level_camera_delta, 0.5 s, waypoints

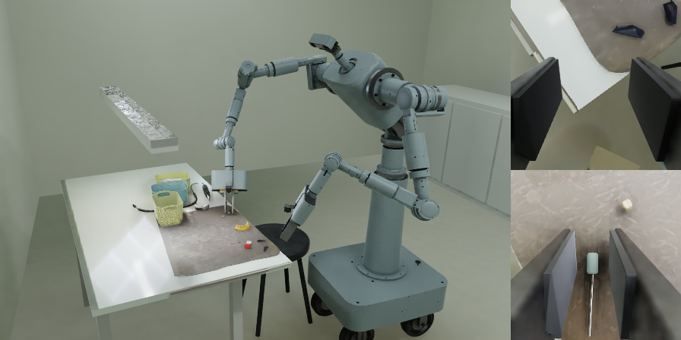R -115 848 1810, 0 87 -49, -100 0 1, 21. L 109 768 1449, -47 88 8, 17 0 99, 46. Camera 866, 0 34 94, 100 0 0

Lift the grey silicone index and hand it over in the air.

R487453508498509501540 L499500502500500500499
